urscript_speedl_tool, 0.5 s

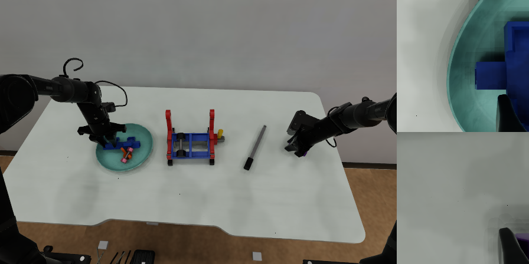R 323 625 384, -29 94 19, 55 0 84, 25. L -305 608 383, 1 99 -11, 100 0 7, 27. Camera 658, 0 82 58, 100 0 0

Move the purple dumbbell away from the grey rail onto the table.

speedl(in_tool([-0.014, 0.005, 0.011, 0.00, 0.02, -0.02]), a=5) # right
rq_move(255) # right
speedl(in_tool([0.000, 0.000, 0.000, 0.00, 0.00, 0.00]), a=5) # left
rq_move(255) # left
